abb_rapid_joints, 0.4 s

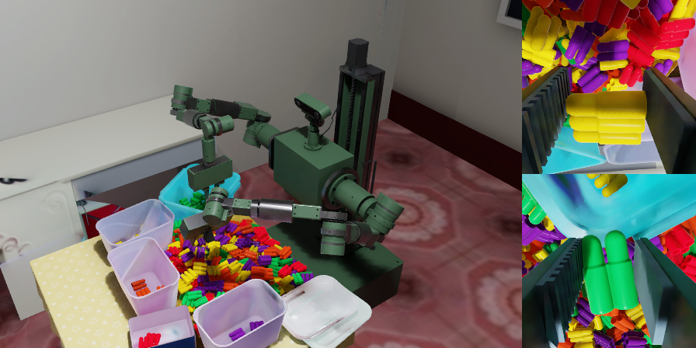R joints 24 87 14 -85 -67 -105 -5, 478 -60 180, 0 2 -100, -100 -5 0, 30. L joints -38 73 29 -73 33 -67 50, 612 82 170, 5 -46 -89, 100 0 6, 42. Torso joints 208. Base. Camera 1170 1265 1306, -46 -68 -56, -83 56 0
T_ROB_R: MoveAbsJ [23.6,87.3,13.9,-84.5,-67.1,-105.0,-4.8], vmax, fine, tool0;
T_ROB_R: g_MoveTo 29.6;
T_ROB_L: MoveAbsJ [-38.1,72.5,28.9,-72.8,32.9,-66.9,49.8], vmax, fine, tool0;
T_ROB_L: g_MoveTo 41.7;
Set_torso [208.1];
Set_base [0.0,0.0,0.0];

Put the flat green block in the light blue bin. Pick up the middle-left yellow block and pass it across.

T_ROB_R: MoveAbsJ [23.6,84.3,15.1,-87.8,-66.3,-106.0,-9.7], vmax, fine, tool0;
T_ROB_R: g_MoveTo 17.1;
T_ROB_L: MoveAbsJ [-37.9,72.0,28.2,-74.5,33.1,-63.7,48.9], vmax, fine, tool0;
T_ROB_L: g_MoveTo 28.9;
